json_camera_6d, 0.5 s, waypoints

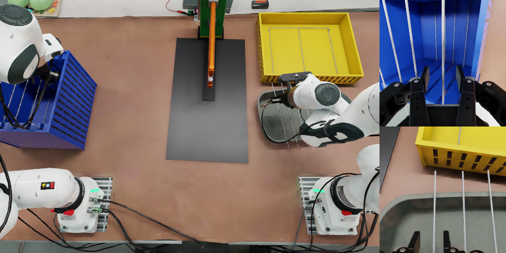R 404 -123 1023, -1 -9 100, 99 -11 0, 30. L -545 -161 829, -40 28 87, 91 17 37, 44. Camera 1041, -3 -33 -94
{"right": {"position": [0.404, -0.123, 1.023], "rotation": [-0.111, -0.990, -0.086, 0.994, -0.111, 0.000], "gripper": 0.030}, "left": {"position": [-0.545, -0.161, 0.829], "rotation": [0.045, -0.945, 0.324, 0.915, 0.169, 0.367], "gripper": 0.044}}

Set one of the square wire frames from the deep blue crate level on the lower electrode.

{"right": {"position": [0.404, -0.123, 1.023], "rotation": [-0.113, -0.990, -0.085, 0.993, -0.114, 0.007], "gripper": 0.030}, "left": {"position": [-0.543, -0.161, 0.829], "rotation": [0.044, -0.945, 0.323, 0.915, 0.168, 0.367], "gripper": 0.000}}
